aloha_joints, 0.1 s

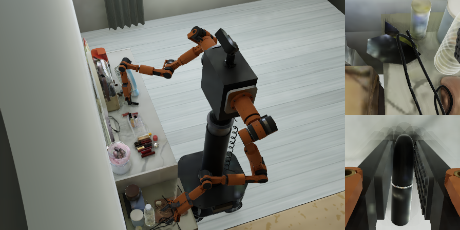R joints 130 -70 -69 -51 0 98 -6, 465 -554 23, -5 2 -100, -39 -92 0, 16. L joints -67 -89 105 -116 20 48 -19, 464 401 63, 73 3 -68, 1 -100 -3, 72. Torso joints 52. Base. Camera 647 1170 1839, -19 -63 -76, -96 29 0
[-1.165, -1.553, 1.825, -2.021, 0.355, 0.842, -0.332, 0.99, 2.272, -1.225, -1.201, -0.887, 0.003, 1.710, -0.096, 0.22, 0.052, 0.000, 0.000, 0.000]

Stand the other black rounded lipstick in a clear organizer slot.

[-1.165, -1.553, 1.825, -2.021, 0.355, 0.842, -0.332, 0.99, 2.265, -1.227, -1.202, -0.984, 0.011, 1.770, -0.092, 0.03, 0.052, 0.000, 0.000, 0.000]
